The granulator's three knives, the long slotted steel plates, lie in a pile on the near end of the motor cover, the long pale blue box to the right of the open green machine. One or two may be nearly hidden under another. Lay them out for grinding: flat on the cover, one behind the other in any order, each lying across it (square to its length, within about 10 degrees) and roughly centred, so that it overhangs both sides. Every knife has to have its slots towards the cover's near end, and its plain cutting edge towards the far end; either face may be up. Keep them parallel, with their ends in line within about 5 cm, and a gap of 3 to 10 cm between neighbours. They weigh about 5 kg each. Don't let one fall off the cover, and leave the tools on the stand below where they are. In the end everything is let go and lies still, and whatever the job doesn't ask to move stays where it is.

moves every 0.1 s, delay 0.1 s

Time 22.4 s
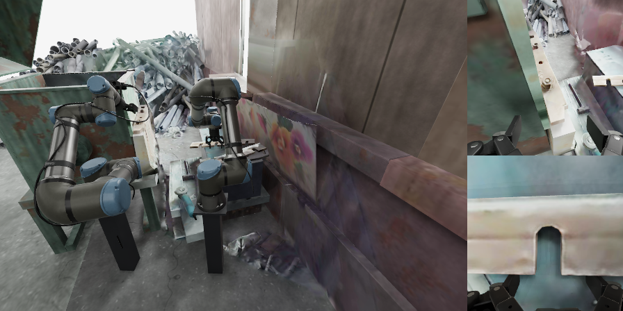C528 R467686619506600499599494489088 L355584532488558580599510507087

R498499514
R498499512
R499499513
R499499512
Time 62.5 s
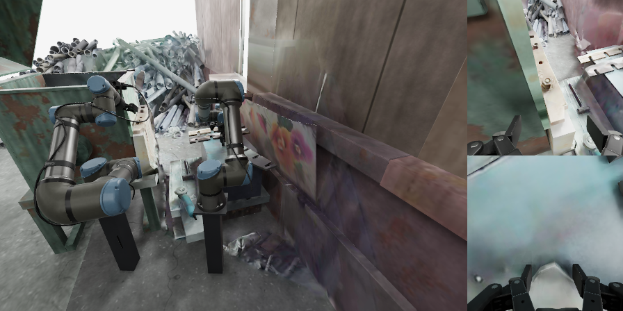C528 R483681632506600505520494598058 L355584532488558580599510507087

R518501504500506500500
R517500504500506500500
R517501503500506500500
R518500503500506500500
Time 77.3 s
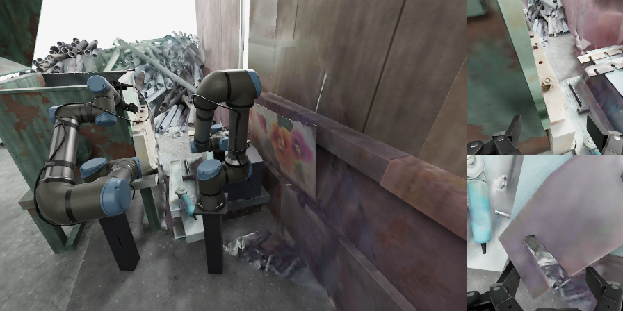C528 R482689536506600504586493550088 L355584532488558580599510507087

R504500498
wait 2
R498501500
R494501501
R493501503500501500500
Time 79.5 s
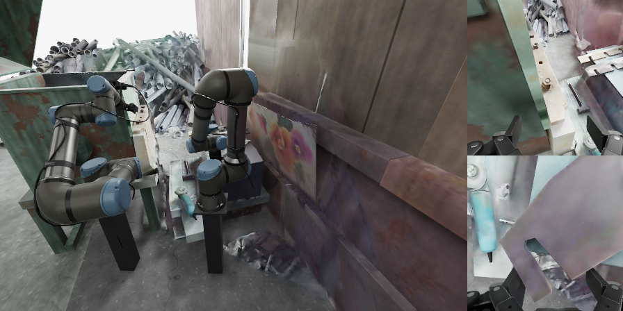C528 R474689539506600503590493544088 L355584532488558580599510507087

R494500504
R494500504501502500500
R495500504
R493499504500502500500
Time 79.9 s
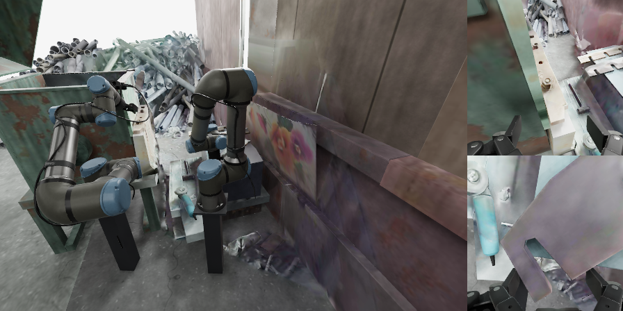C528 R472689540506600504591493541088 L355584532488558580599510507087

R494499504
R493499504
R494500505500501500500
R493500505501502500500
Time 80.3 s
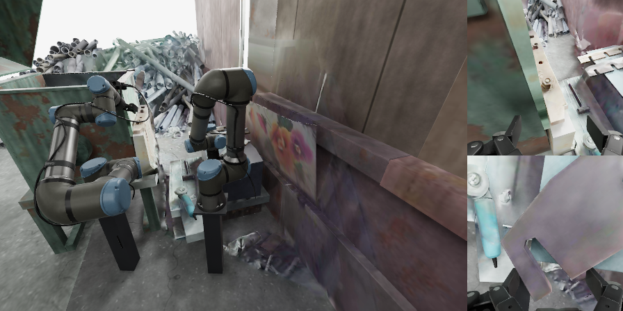C528 R470689541506600504591493540088 L355584532488558580599510507087

R494500505
R494499504501502500500
R494500504
R493499504
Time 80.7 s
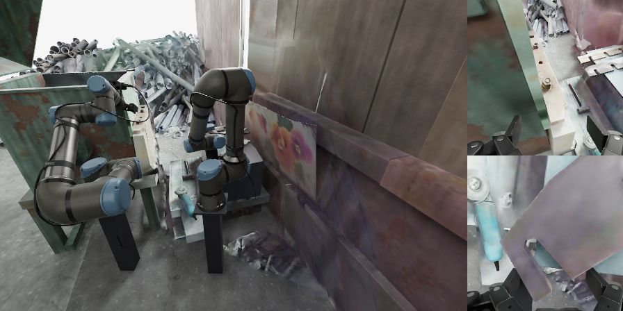C528 R468689542506600504592493538088 L355584532488558580599510507087

R493499504500501500500
R494499504
R493500505500502500500
R492500506501502500500
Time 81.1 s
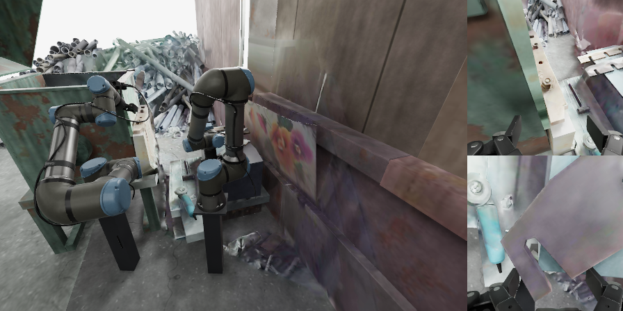C528 R467689543506600504593493536088 L355584532488558580599510507087

R490500507501503500500
R489500508501503501500
R488499509501503501500
R487499509501503501500
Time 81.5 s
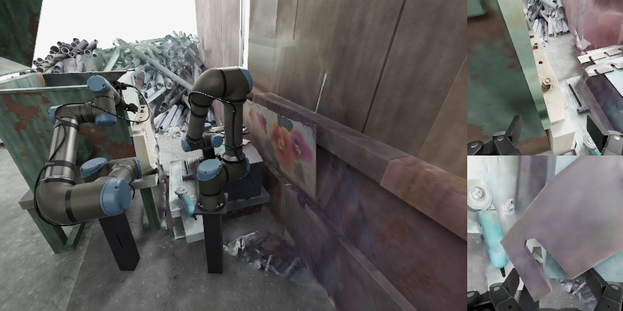C528 R463689546506600504594493533088 L355584532488558580599510507087

R486500510501504500500
R486500511500504500500
R500500500500500500500
hold
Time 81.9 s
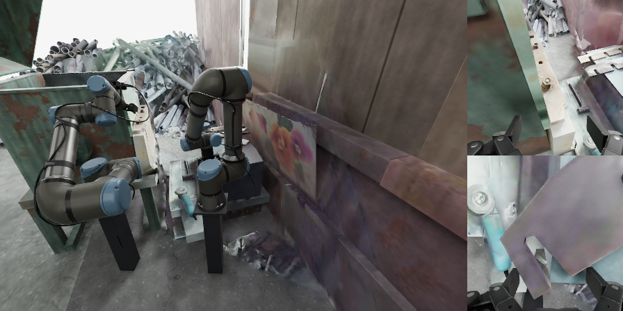C528 R460689547506600504595493529088 L355584532488558580599510507087

R513499490
R508501495
R507501496
hold
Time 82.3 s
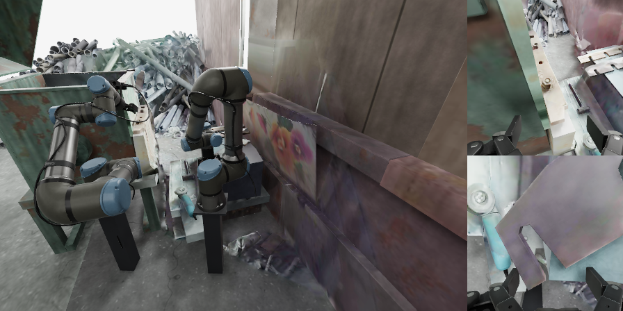C528 R462689546506600504595493532088 L355584532488558580599510507087

hold
R498501501500501500500
R495502503500502500500
R492502506500503500500
R492502507
R494501507
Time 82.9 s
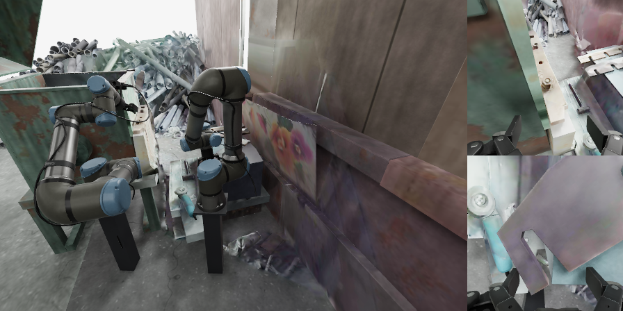C528 R460690547506600504596493529088 L355584532488558580599510507087

R496500506
R496500505500501500500
R495500504
R493500505501502500500
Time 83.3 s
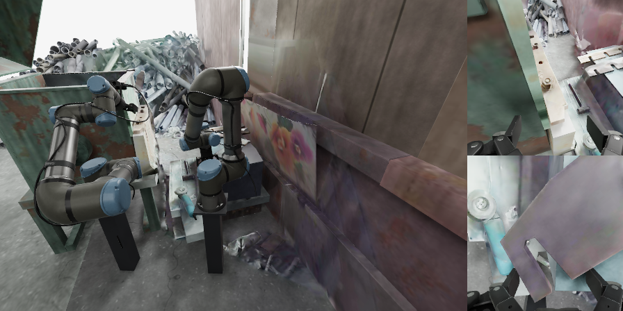C528 R459690549506600503596493528088 L355584532488558580599510507087

R492500506501502500500
R492500506501503500500
R492500507
R500500500500500500500
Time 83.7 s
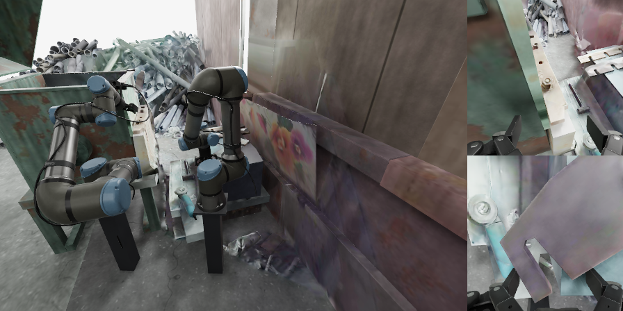C528 R457690550506600504596493526088 L355584532488558580599510507087

R500500500
R505498494
R502499498
hold
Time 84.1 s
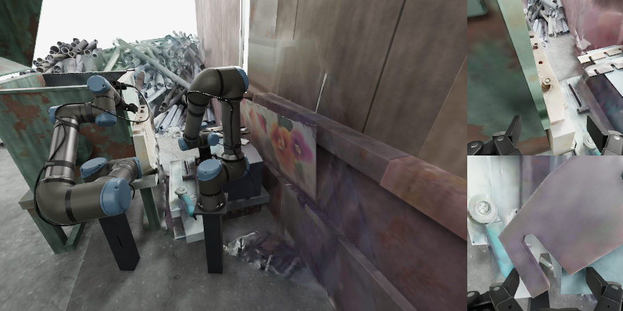C528 R457689549506600504596493526088 L355584532488558580599510507087

hold
hold
R504501492499488499500
R508501485497476498500
R515500487496463497500
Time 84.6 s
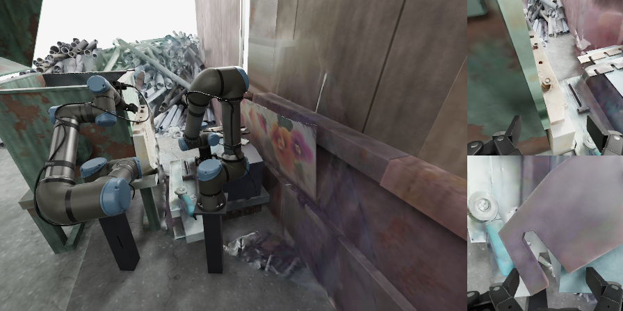C528 R459690546507600503590493544088 L355584532488558580599510507087

R520499495495459497500
R527498510496466497500
R529497521497477498500
R529496531499490499500
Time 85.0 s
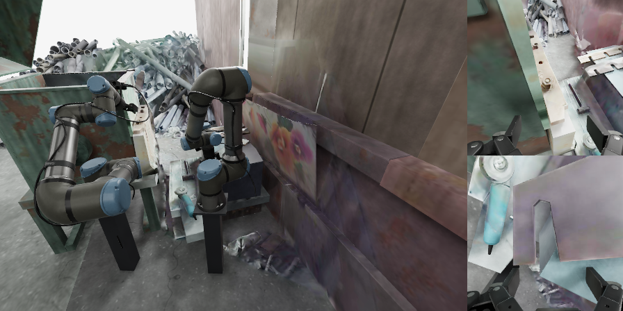C528 R467689549509600501568493573088 L355584532488558580599510507087

R528497532500496500500
R527497533
R527497533
R523497531
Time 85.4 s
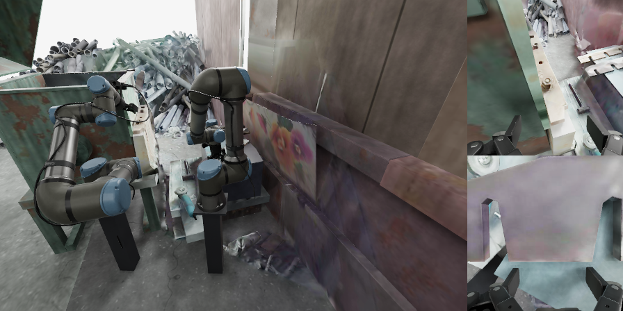C528 R477688560509600502565493576088 L355584532488558580599510507087

R520498529
R513499522
R510499518
R504499510
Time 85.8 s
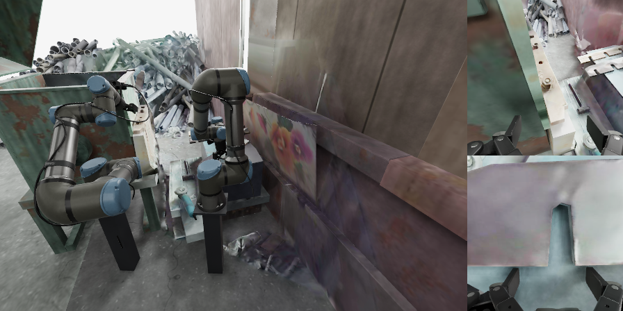C528 R483687569509600502565493576088 L355584532488558580599510507087

R501499507
R497500504
R495500504
R494500504500502500500
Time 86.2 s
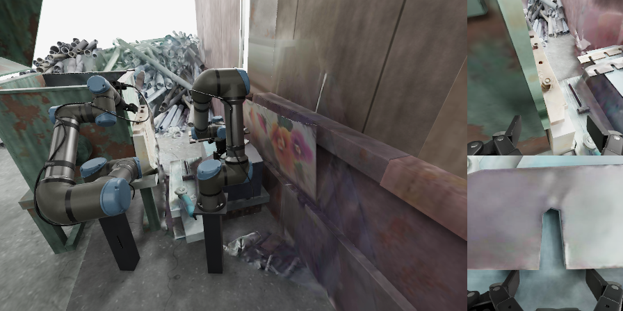C528 R483687571509600501565493576088 L355584532488558580599510507087

R493500504
R491500505500503500500
R490500506500503500500
R488500507500504500500
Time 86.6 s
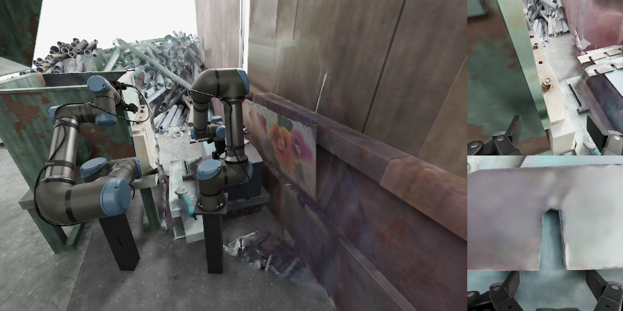C528 R480688572509600501568493573088 L355584532488558580599510507087

R488500508501504500500
R486500508501505501500
R486499509501505501500
R486499510501505501500
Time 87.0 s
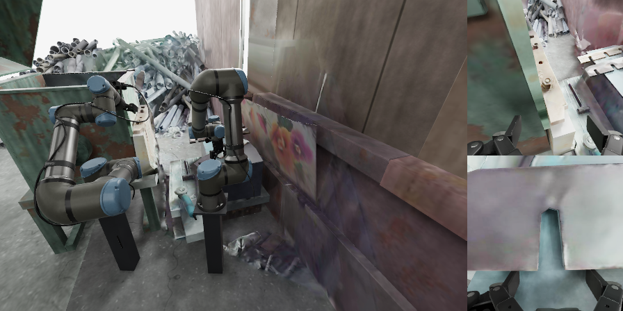C528 R476688574509600501572493569088 L355584532488558580599510507087

R486500510500505500500
R486500510500506500500
R486500510500506501500
R486500510501505501500
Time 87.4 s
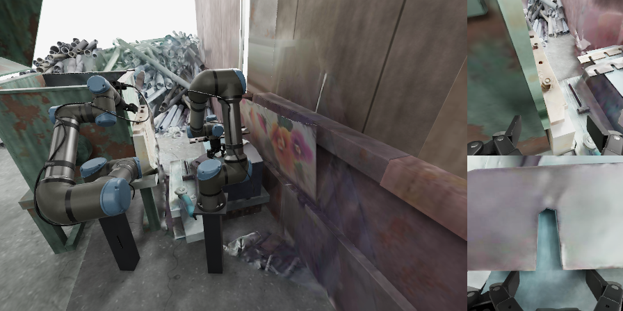C528 R472688578509600500577493564088 L355584532488558580599510507087

R486500510501505501500
R486499511501505500500
R487499511501505500500
R487500511501505500500
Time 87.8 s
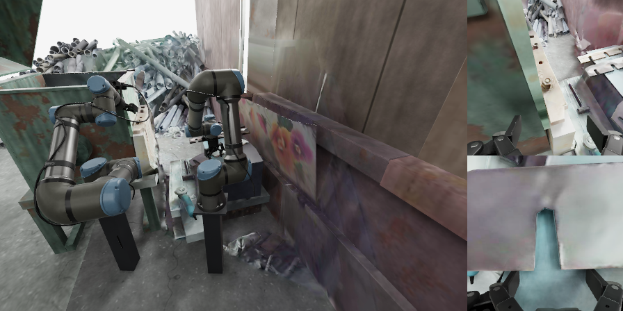C528 R468688581509600500580493559088 L355584532488558580599510507087

R488500511501505501500
R487500512500505501500
R487499511500505501500
R487499512501506500500
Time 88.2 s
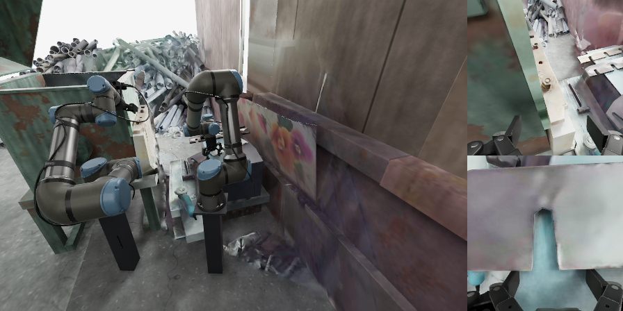C528 R464688584508600500584493554088 L355584532488558580599510507087

R488500511501506500500
R488500512501505500500
R489500512500505501500
R489499512501505501500
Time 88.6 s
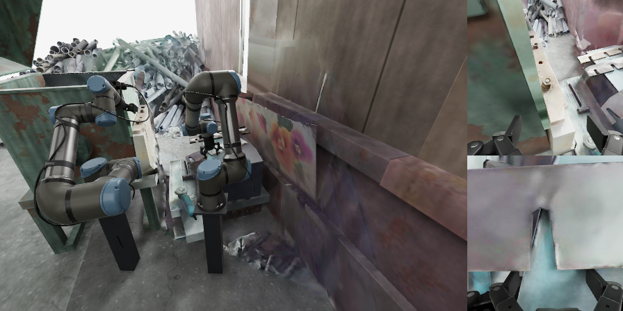C528 R460688588508600500587493548088 L355584532488558580599510507087

R488499513501506501500
R489499513501505500500
R489499514500505500500
R490500513500505500500
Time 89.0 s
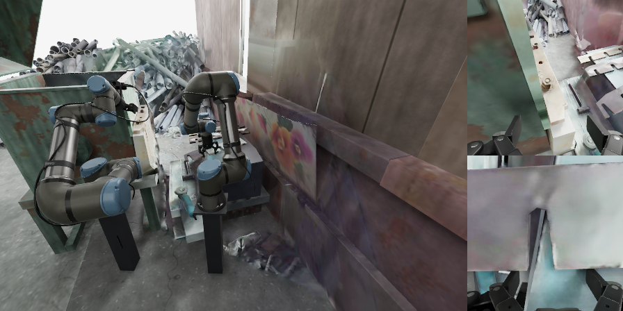C528 R456688592508600500591493542088 L355584532488558580599510507087

R489500513501506501500
R489500513501505501500
R489499513501505501500
R490499514501505500500
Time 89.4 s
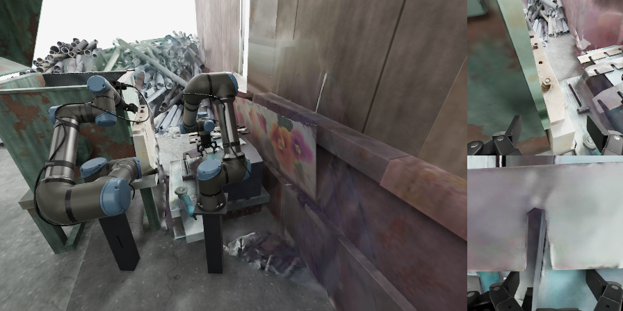C528 R453688596507600500593493536088 L355584532488558580599510507087

R490499514501506500500
R491499514501505500500
R491499514500505500500
R492500513500505500500
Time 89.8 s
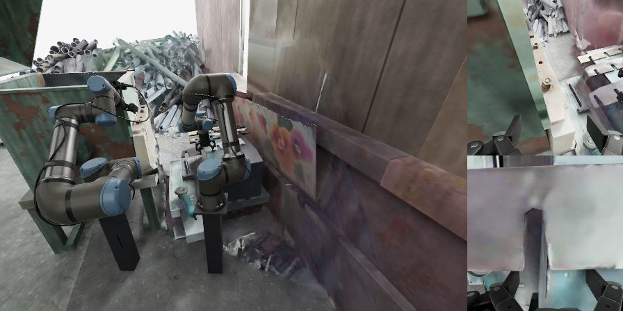C528 R450688601508600500595493529088 L355584532488558580599510507087

R492500512500505501500
R495500507
R497499504
hold
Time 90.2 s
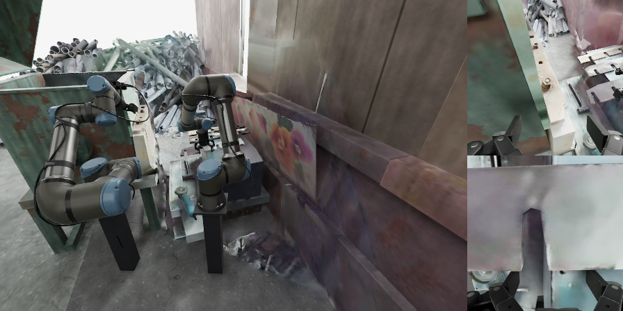C528 R448688603507600499596494525088 L355584532488558580599510507087

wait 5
R501493498
R502486494
R494471493501509500500
R486462495501518500500
R466462499502533501500
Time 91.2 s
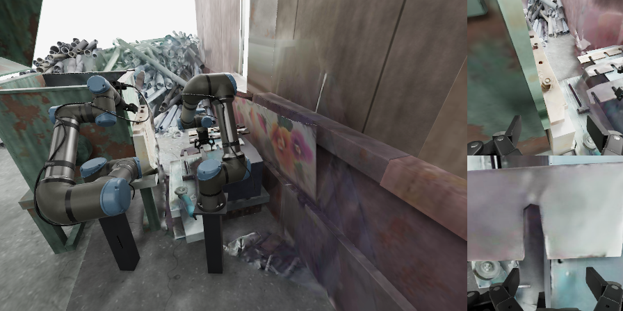C528 R447680601507600499599493516088 L355584532488558580599510507087

R453470500503541502500
R444482500503546503500
R445487499503546503500
R445494499503546503500
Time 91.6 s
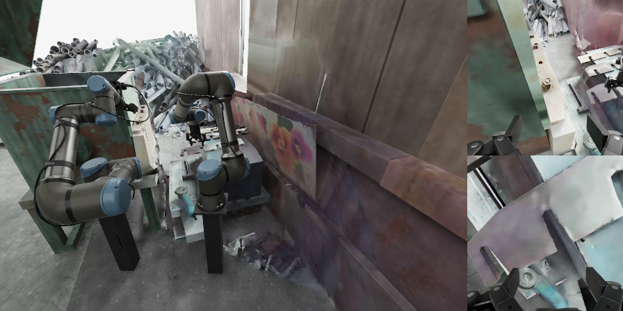C528 R429672601504600500592496462088 L355584532488558580599510507087

R444498499502546502500
R443503499502543502500
R442505499502541502500
R452508498502530502500
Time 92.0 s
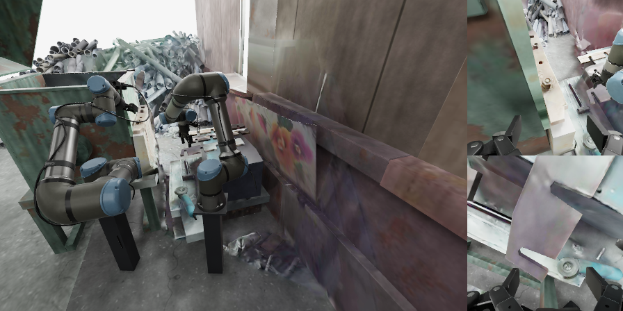C528 R409672601502600501558500419088 L355584532488558580599510507087

R463508499501522501500
R482505499501509500500
R492502500500504500500
hold
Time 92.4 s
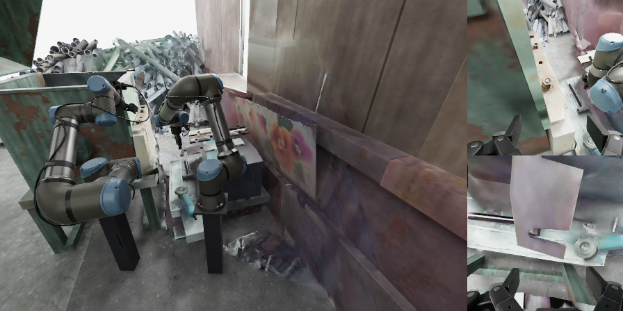C528 R400674601501600502542501409088 L355584532488558580599510507087

hold
hold
hold
R498511498500500500469
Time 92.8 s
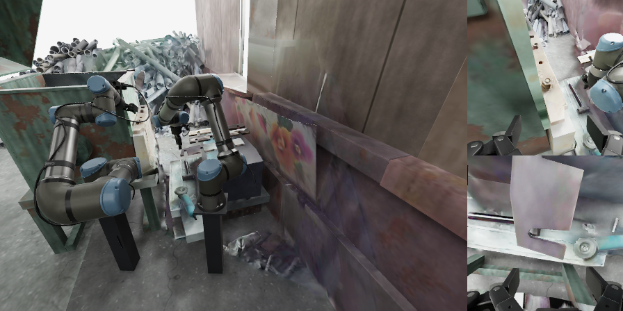C528 R399674601501600502542501409087 L355584532488558580599510507087

R497522496500500500469
R497531495500500500471
R498532496500500500488
R499526498
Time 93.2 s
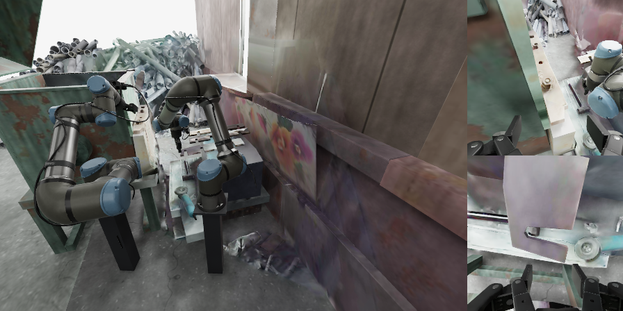C528 R399683600501600502542502409057 L355584532488558580599510507087

R500521498
R500514499
R501512499
R502507501
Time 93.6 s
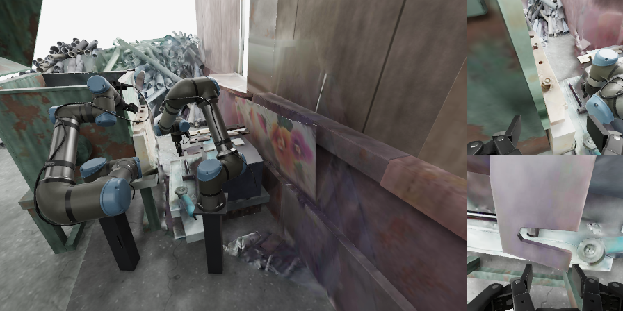C528 R398689600501600502542502409057 L355584532488558580599510507087

R503505502
R504503504
R503501505
R504500505
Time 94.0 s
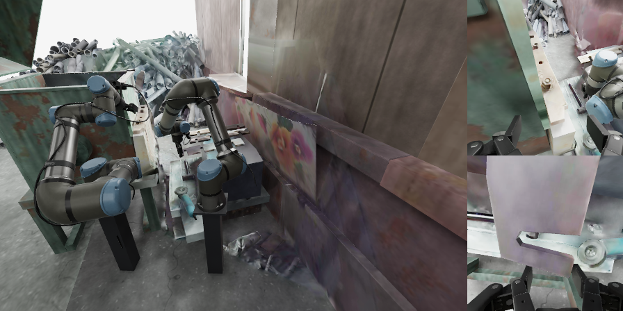C528 R400690601501600502542502409057 L355584532488558580599510507087

R504500503
R506500502
R507500502
R509500503
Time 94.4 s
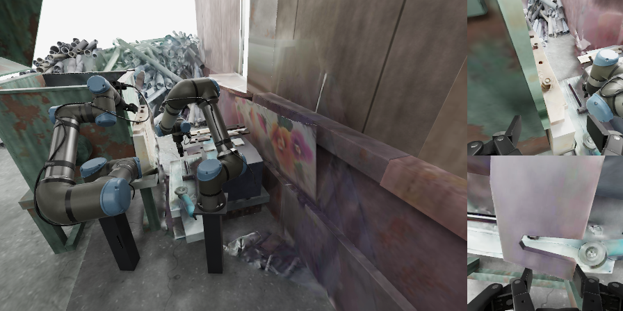C528 R400690601500600502542502409057 L355584532488558580599510507087

R511500502
R512500502
R513500502
R512499502
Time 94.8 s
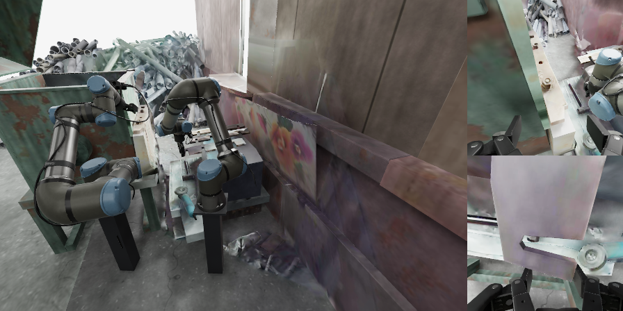C528 R403690602500600502542502409057 L355584532488558580599510507087

R512499501
R512499502
R512500502
R512500502
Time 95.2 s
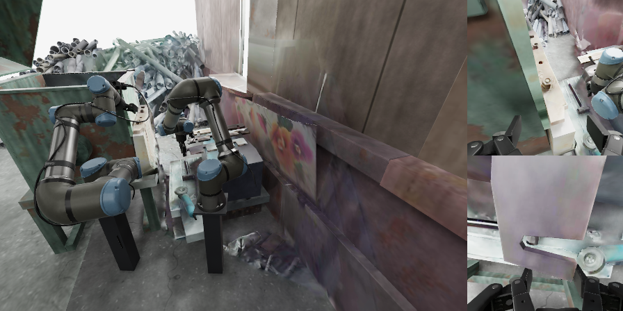C528 R406689603500600502542502409057 L355584532488558580599510507087

R512499502
R513499502
R513499502
R512499502
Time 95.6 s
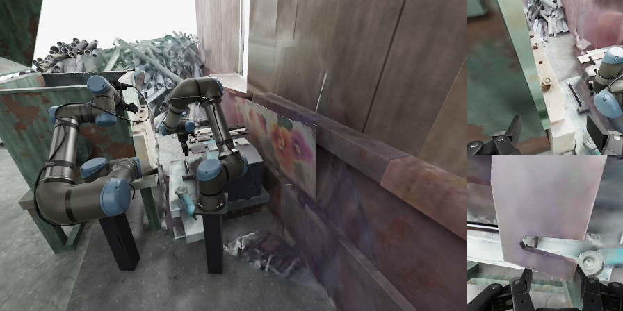C528 R409689603500600502542502409057 L355584532488558580599510507087

R512499502
R512499502500501499500
R512499502
R512499502
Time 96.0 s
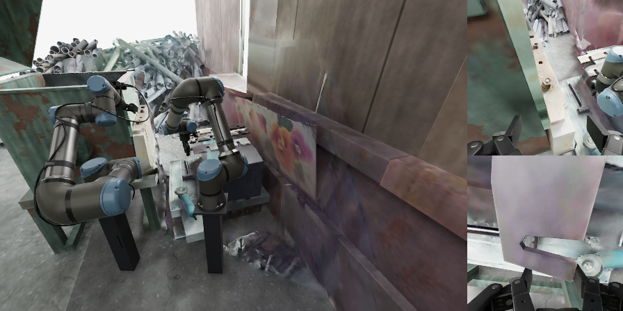C528 R412689604501600502542501409057 L355584532488558580599510507087

R512499502
R512499502
R512499502
R513500502
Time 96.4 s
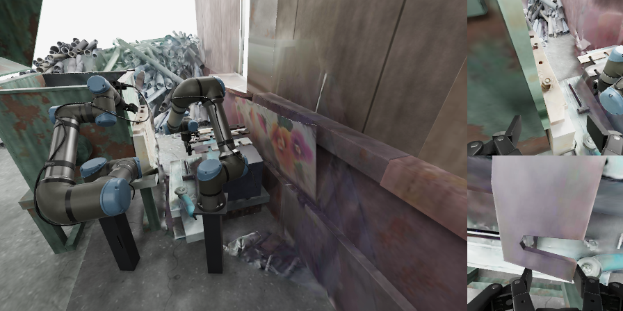C528 R416689604501600502542501409057 L355584532488558580599510507087

R513500501
R512500502
R512499501
R512499502
